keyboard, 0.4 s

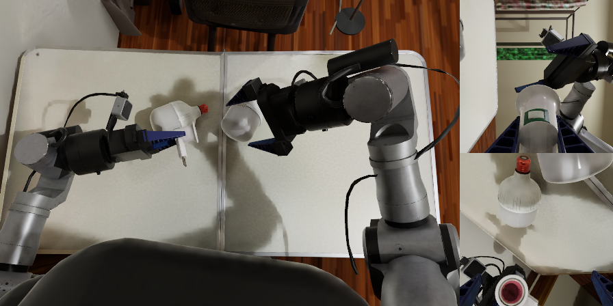R 26 633 188, -68 73 8, 47 52 -71, 102. L -102 626 160, 97 1 24, 0 -100 2, 33. Camera 858, 0 98 19, 100 0 0

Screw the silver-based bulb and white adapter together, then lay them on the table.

R> d36 f58 w38 i8 q6 l18 L> a6 r12 w12 k35 e3 l1 x33
